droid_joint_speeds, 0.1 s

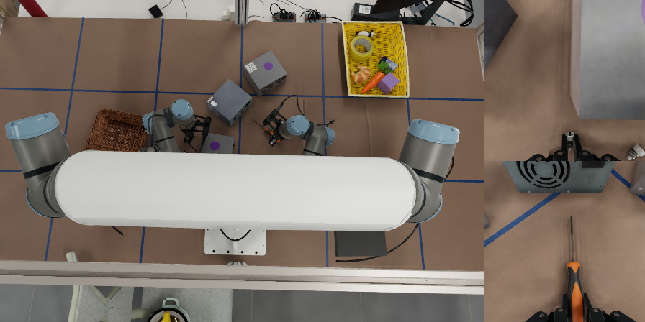R joints 24 -70 97 -61 100 25, 389 -167 14, 17 20 -97, 77 -64 1, 24. L joints -29 -115 -96 -102 -109 29, 389 212 15, 0 0 -100, -99 16 0, 11. Camera -147 -9 1627, 25 -1 -97, 1 -100 1

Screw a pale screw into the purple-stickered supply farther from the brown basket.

[-0.14, 0.01, 0.33, -0.57, -0.58, -0.03, 1.00, -0.07, -0.07, -0.17, 0.25, -0.05, 0.11, 1.00]
